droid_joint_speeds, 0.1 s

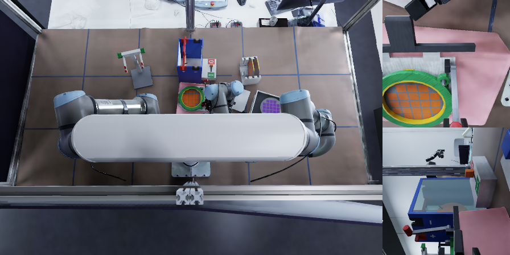R joints 0 -87 108 -157 -32 267, 349 -204 112, 84 55 0, 0 0 -100, 36. L joints -16 -172 -73 -41 -94 16, 304 -89 226, 1 50 -86, -100 1 0, 16. Camera -141 -15 1607, 21 1 -98, -1 -100 -1

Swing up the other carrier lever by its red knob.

[0.00, 0.00, 0.00, 0.00, 0.00, 0.00, 0.60, 0.01, -0.07, 0.12, 0.03, 0.03, 0.00, 1.00]
